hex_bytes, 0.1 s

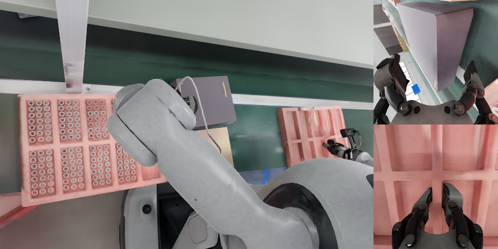R 1143 842 122, -7 87 49, 99 0 13, 18. L 339 797 214, 83 54 16, -53 84 -10, 106. Camera 873, 40 90 18, 91 -41 0

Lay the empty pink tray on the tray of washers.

80E8097FD800800800FFF81A76D7108398087AA1B6
